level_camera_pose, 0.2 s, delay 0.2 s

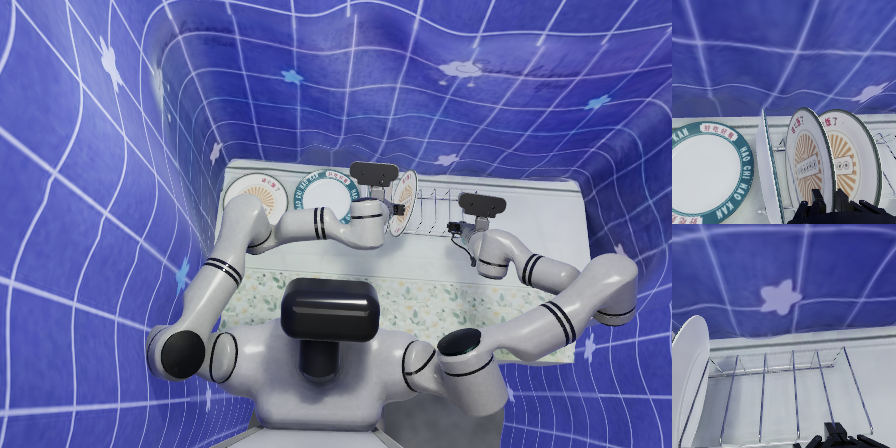R 324 1184 396, 7 87 49, 99 0 -14, 3. L 128 1114 418, 22 89 41, 97 -16 -17, 17. Camera 1292, 0 95 32, 100 0 0
R581796349507587549599500486003 L532779355522589541597484483017

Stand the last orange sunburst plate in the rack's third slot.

R581796349507587549599500487000 L532762355522589541597484483018
